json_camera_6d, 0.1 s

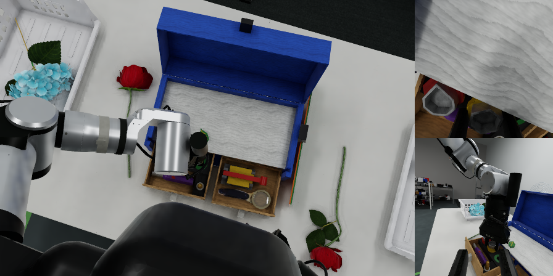R 72 208 829, -75 -66 4, 66 -75 3, 38. L -65 58 1020, 1 19 98, 95 -29 5, 39. Camera 1071, 0 -19 -98
{"right": {"position": [0.072, 0.208, 0.829], "rotation": [-0.015, -0.047, -0.999, 0.660, -0.751, 0.025], "gripper": 0.038}, "left": {"position": [-0.065, 0.058, 1.020], "rotation": [-0.299, -0.936, 0.184, 0.954, -0.295, 0.051], "gripper": 0.039}}

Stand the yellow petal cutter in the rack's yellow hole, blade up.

{"right": {"position": [0.072, 0.208, 0.830], "rotation": [-0.015, -0.047, -0.999, 0.660, -0.751, 0.025], "gripper": 0.038}, "left": {"position": [-0.065, 0.058, 1.020], "rotation": [-0.299, -0.936, 0.184, 0.954, -0.295, 0.051], "gripper": 0.052}}
